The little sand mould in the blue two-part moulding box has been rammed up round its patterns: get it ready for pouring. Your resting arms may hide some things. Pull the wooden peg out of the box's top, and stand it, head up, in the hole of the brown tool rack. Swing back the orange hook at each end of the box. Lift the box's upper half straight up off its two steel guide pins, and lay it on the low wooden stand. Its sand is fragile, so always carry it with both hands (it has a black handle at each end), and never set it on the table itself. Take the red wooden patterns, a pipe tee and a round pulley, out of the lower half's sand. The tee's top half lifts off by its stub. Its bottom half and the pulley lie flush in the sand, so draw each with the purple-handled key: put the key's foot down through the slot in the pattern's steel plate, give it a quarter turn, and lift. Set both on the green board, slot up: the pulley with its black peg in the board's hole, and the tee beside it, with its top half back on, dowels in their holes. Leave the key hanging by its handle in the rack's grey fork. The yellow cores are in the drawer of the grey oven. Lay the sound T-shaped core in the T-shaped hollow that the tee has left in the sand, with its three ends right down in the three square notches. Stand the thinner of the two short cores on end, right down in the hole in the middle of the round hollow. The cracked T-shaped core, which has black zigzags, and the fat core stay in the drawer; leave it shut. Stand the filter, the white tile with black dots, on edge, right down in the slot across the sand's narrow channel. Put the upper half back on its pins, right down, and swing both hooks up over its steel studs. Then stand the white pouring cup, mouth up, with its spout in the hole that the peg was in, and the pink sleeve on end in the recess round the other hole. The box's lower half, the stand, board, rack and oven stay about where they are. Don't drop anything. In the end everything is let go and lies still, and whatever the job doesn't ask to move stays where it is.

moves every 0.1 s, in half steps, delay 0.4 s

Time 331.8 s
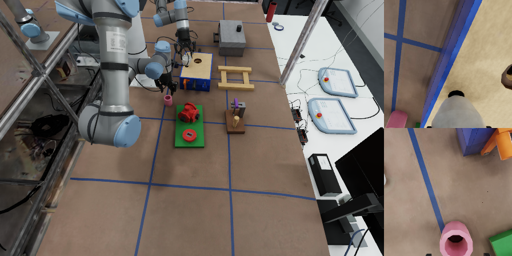C555 R465726472499600500594500465063 L493709533513583446598499522063

L500506500
L500508500
L500506500
L500506500
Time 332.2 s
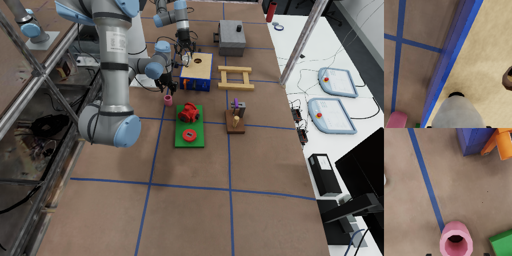C555 R465726472499600500594500465063 L493710533513583446598499522063

L500506500
L500508500
L500506500
L502504500
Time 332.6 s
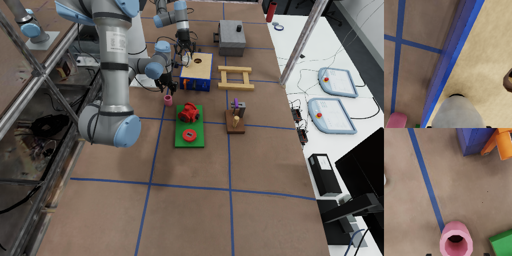C555 R465726472499600500594500465063 L493711533513583446598499522063

hold
hold
hold
hold
